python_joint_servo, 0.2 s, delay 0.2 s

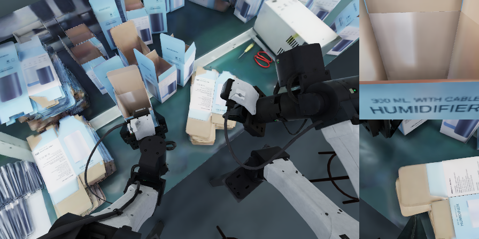R joints -25 43 47 -73 -33 -55, 168 -206 172, 50 37 -78, 59 -80 0, 0. L joints -49 104 30 59 -33 -8, 341 -25 92, 94 -25 -23, -26 -97 -1, 83. Camera 94 5 596, 31 -22 -93, -58 -81 0
right.servo_j([-0.429, 0.742, 0.827, -1.282, -0.574, -0.954])
right.gripper.move(0.000)
left.servo_j([-0.861, 1.817, 0.520, 1.024, -0.584, -0.146])
left.gripper.move(0.083)

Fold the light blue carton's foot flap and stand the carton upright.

right.servo_j([-0.429, 0.742, 0.827, -1.282, -0.573, -0.954])
left.servo_j([-0.861, 1.878, 0.515, 1.098, -0.582, -0.147])
left.gripper.move(0.081)
